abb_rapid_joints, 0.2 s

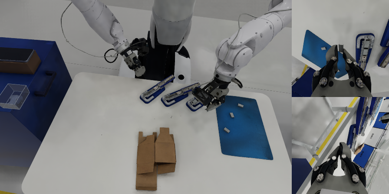R joints 5 -53 -74 -109 -111 35 33, 274 -143 31, 48 61 -63, 38 50 78, 0. L joints 19 -52 -8 -86 40 -5 -60, 481 167 79, 30 -9 -95, -83 -52 -21, 10. Camera 926 -90 729, -59 -2 -81, -7 100 3
T_ROB_R: MoveAbsJ [5.5,-52.8,-74.4,-109.4,-110.9,35.2,33.1], vmax, fine, tool0;
T_ROB_R: g_MoveTo 0.0;
T_ROB_L: MoveAbsJ [18.8,-52.2,-8.1,-86.1,39.9,-4.9,-60.4], vmax, fine, tool0;
T_ROB_L: g_MoveTo 10.5;

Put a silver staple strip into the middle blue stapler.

T_ROB_L: MoveAbsJ [19.4,-54.0,-7.9,-88.9,40.0,-1.4,-62.0], vmax, fine, tool0;
T_ROB_L: g_MoveTo 0.0;
